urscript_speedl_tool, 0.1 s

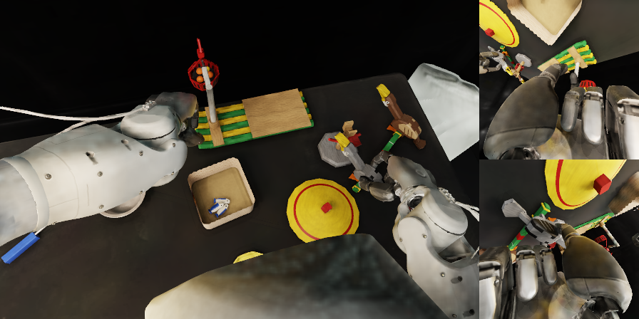R 300 724 292, -29 91 31, -68 3 -73, 27, tips -54 -73 200, -52 -110 200, -28 -75 100, -8 -78 94, 10 -86 82. L -90 622 354, 16 98 10, -32 -4 95, 14, tips -44 84 192, -43 105 192, -26 77 97, -6 80 93, 13 86 84. Camera 788, 0 91 42, 100 0 0

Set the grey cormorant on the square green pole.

speedl(in_tool([0.020, 0.001, 0.044, 0.00, 0.00, 0.00]), a=5) # right
rq_move(255) # right
set_thumb([0.000, 0.000, 0.000]) # right
set_index([0.000, 0.000, 0.000]) # right
set_middle([0.000, 0.000, 0.000]) # right
set_ring([0.000, 0.000, 0.000]) # right
set_little([0.000, 0.000, 0.000]) # right
speedl(in_tool([0.000, 0.000, 0.000, 0.00, 0.00, 0.00]), a=5) # left
rq_move(214) # left
set_thumb([0.000, 0.000, 0.000]) # left
set_index([0.000, 0.000, 0.000]) # left
set_middle([0.000, 0.000, 0.000]) # left
set_ring([0.000, 0.000, 0.000]) # left
set_little([0.000, 0.000, 0.000]) # left
